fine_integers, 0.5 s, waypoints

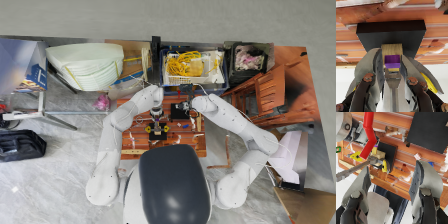R 445 -63 279, 25 45 -86, 26 -88 -39, 55. L 415 83 89, -34 -4 -94, 6 -100 2, 21. Camera 73 3 1325, 30 1 -95, 4 -100 0
44475,-6312,27875,-26482,-2836,-4239,5483,41498,8345,8924,30604,849,-5378,2096

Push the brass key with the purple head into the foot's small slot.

44488,-6338,27846,-26484,-2830,-4238,5539,40807,8443,8866,30791,844,-5406,412
